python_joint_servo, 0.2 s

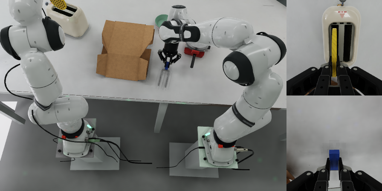R joints 22 11 10 -121 14 114 37, 378 -91 41, -37 6 -93, -19 -98 1, 18. L joints 9 19 0 -74 1 92 -56, 640 550 267, -2 0 -100, 93 -37 -2, 9. Camera -313 19 1129, 41 2 -91, 6 -100 1
right.servo_j([0.385, 0.192, 0.177, -2.107, 0.242, 1.989, 0.644])
right.gripper.move(0.018)
left.servo_j([0.156, 0.333, -0.006, -1.285, 0.012, 1.609, -0.980])
left.gripper.move(0.009)

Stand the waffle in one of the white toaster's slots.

right.servo_j([0.386, 0.228, 0.178, -2.097, 0.241, 2.005, 0.637])
right.gripper.move(0.000)
left.servo_j([0.148, 0.302, -0.009, -1.365, 0.017, 1.668, -0.987])
left.gripper.move(0.000)
